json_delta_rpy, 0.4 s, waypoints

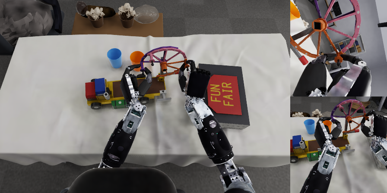R 509 -172 189, 99 12 0, 4 -35 94, 8, tips 28 26 141, 16 57 138, 2 26 75, -14 30 76, -32 34 79. L 495 -19 188, 89 -43 15, 39 89 25, 15, tips -16 30 139, -5 68 135, 6 33 70, 22 35 69, 39 39 69. Camera 112 -23 772, 42 0 -91, -1 -100 0

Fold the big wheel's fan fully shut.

{"right": {"position": {"x": -0.2, "y": 7.4, "z": 24.0}, "rotation": {"roll": -18.1, "pitch": -2.4, "yaw": -0.1}, "grip": 0.00, "thumb": {"thumb_x": 0.0, "thumb_y": -0.2, "thumb_z": 0.1}, "index": {"index_x": 0.0, "index_y": 0.1, "index_z": 0.0}, "middle": {"middle_x": 0.0, "middle_y": 0.0, "middle_z": -0.1}}, "left": {"position": {"x": 0.2, "y": 0.4, "z": -0.1}, "grip": 0.00, "thumb": {"thumb_x": 0.0, "thumb_y": -0.5, "thumb_z": 0.2}, "index": {"index_x": 0.0, "index_y": 0.3, "index_z": 0.1}}}
